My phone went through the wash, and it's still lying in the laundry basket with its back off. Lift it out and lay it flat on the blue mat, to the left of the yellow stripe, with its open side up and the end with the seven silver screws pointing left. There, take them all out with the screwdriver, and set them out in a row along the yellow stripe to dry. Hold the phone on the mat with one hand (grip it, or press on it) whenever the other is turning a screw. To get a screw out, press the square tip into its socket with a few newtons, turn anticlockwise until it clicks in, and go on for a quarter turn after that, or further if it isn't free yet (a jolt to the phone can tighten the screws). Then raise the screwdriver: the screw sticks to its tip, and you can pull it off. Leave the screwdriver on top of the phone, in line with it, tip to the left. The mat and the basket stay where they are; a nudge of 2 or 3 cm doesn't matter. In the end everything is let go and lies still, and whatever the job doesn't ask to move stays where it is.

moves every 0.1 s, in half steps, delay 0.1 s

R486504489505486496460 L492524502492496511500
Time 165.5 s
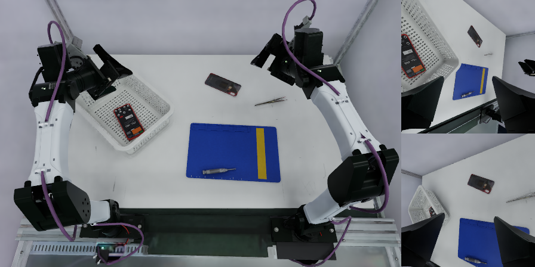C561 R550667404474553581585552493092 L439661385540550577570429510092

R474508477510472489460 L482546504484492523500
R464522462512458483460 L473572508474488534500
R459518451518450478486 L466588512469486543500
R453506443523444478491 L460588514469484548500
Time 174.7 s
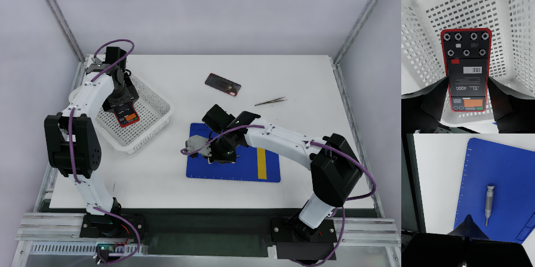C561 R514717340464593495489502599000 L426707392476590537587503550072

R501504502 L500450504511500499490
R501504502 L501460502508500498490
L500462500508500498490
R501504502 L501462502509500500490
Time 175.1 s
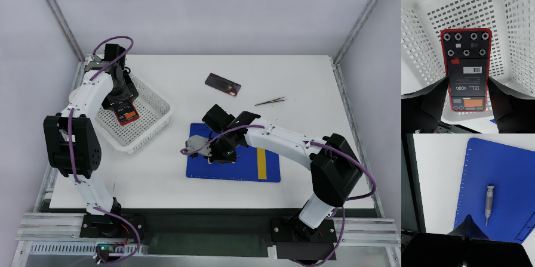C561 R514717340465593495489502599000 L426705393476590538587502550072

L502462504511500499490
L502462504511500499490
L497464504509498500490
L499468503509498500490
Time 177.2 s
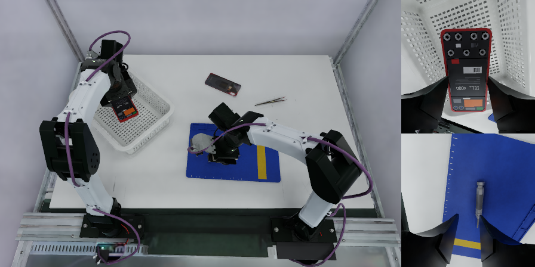C561 R517724348462592498487496599040 L426699393477588542587499550072

R500538529502490508500 L498506501
R497540512495492504500
R497536504491496500500
R498532501489498496500
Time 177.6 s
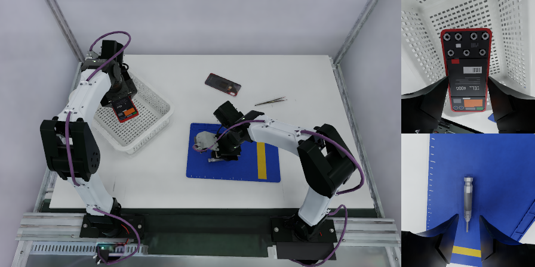C561 R519730353461592499485495599040 L426700393477588541587500550072

R496528497489500494500
R495522498491500495500
R492508502495500498484
R491508504496500502484
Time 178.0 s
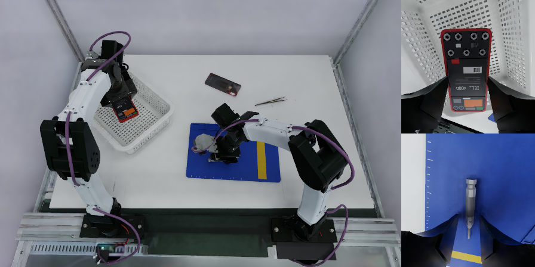C561 R519734352464593494485500599038 L426700393477588541587500550072

R496508500496500500464
R500510496496500500475
R501510493496500500485
R502510495496500500488
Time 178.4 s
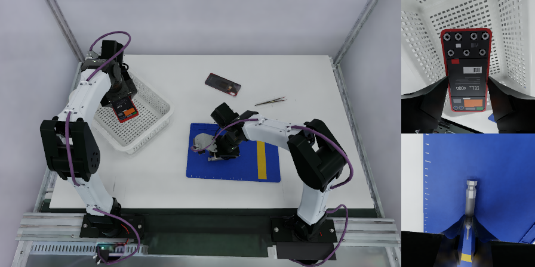C561 R518734353464593495485500599014 L426700393477588541587500550072

R506494489496500500488
R511480481498500501488
R510448480496500500490
R512416479492500497490
R503396492
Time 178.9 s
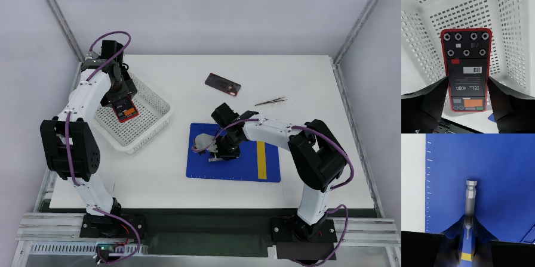C561 R520734351465594493485502599014 L426700393477588541587500550072

R489380510500500504490
R490406507503500505490
R500438496
R506460489
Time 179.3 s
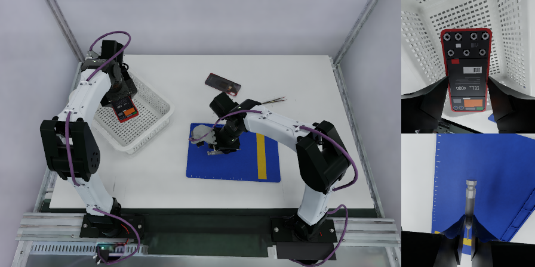C561 R518723353465594493485502599014 L426700393477588541587499550072

R503468492
R498466496
R497466499503500505490
R496468500503500505490
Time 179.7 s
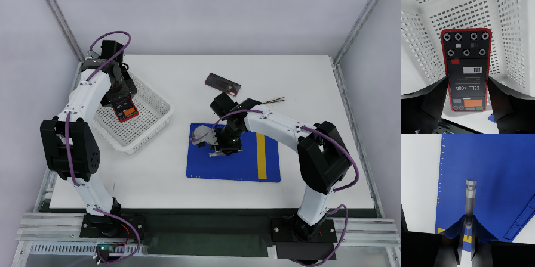C561 R519722352467594491485504599014 L426700393477588541587499550072

R494472501503500505490
R494484501
R496498497
R498506496
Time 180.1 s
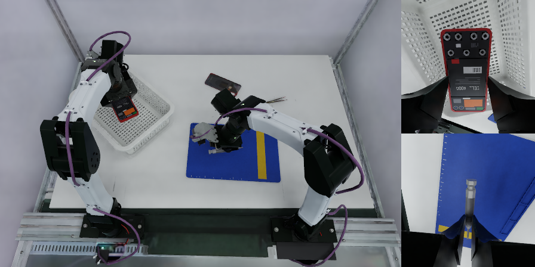C561 R519717353465593494485501599014 L426700393477588541587499550072

R498506496
R499506498
R499506498
R499506498
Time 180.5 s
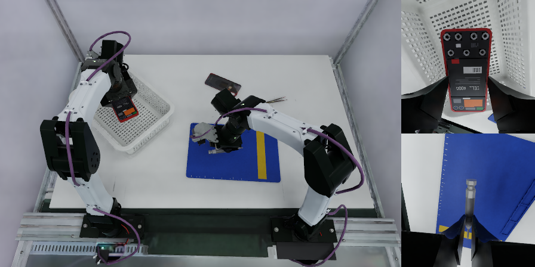C561 R519717352464593493485502599014 L426700393477588541587499550072

R500506500
R500506500
R500506500
R500506500
R520506506492502506490 L523492493496496500490
R539504513485506511490 L545482488492492502490
R555502527482510517490 L570472485489490501490
R565502540481514520490 L589458487492490497490
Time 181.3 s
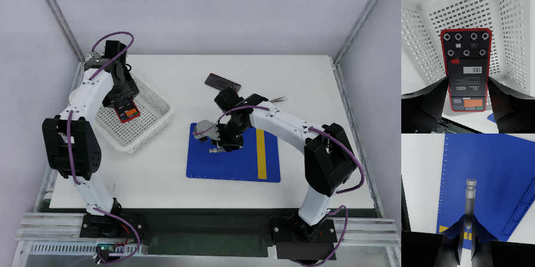C561 R521717354461592491488504599013 L429700393475589539586502551072

R561502540482512522490 L587452483494488496490
R556502540482510522490 L582458477492486497490
R553500542482510524490 L578466472491486500490
R553494546485512525490 L579472470491488500490
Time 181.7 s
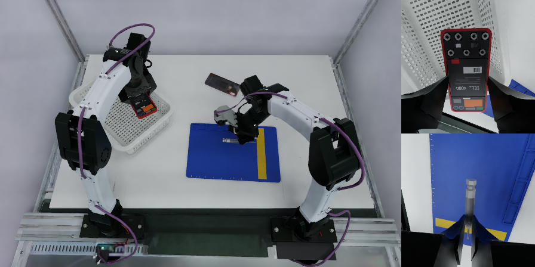C561 R532717362451587489500512599013 L445695393477589538586500552072

R554492543485512525490 L580478464492488502490
R555492542485512525490 L579478461494488501490
R555494541483512526490 L579478461495488503490
R556494540481514526490 L575482458495488503490
